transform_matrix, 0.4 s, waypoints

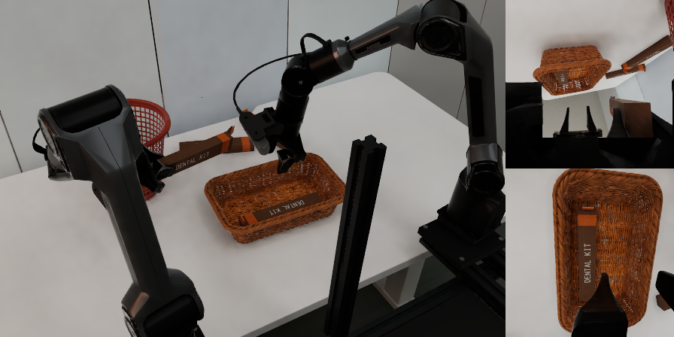R 293 -48 151, 18 11 -98, 98 -6 17, 55. L 354 173 176, 25 -79 -56, 97 18 18, 24. Camera -431 415 829, 67 -38 -63, -49 -87 0
right matrix: 0.036 0.983 0.179 0.293 0.992 -0.057 0.113 -0.048 0.121 0.173 -0.977 0.151; gripper: 0.055
left matrix: 0.046 0.967 0.251 0.354 0.587 0.177 -0.790 0.173 -0.808 0.184 -0.560 0.176; gripper: 0.024

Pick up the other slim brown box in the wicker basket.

right matrix: 0.078 0.997 0.024 0.266 0.997 -0.079 0.018 -0.030 0.020 0.022 -1.000 0.130
left matrix: 0.045 0.967 0.251 0.354 0.587 0.177 -0.790 0.173 -0.808 0.183 -0.560 0.176; gripper: 0.020
